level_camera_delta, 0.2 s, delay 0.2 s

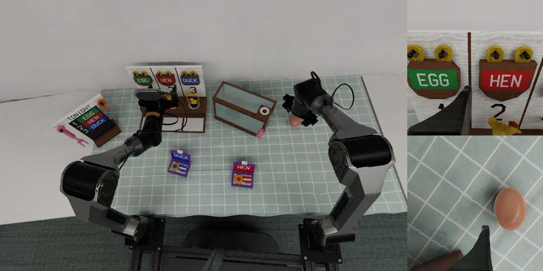R 291 770 402, 16 98 12, 60 0 -80, 67. L -215 654 481, 7 20 98, 100 0 -8, 86. Camera 850, -9 91 40, 100 9 0

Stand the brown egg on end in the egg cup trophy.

R504518502500494500499 L500500500500500500499
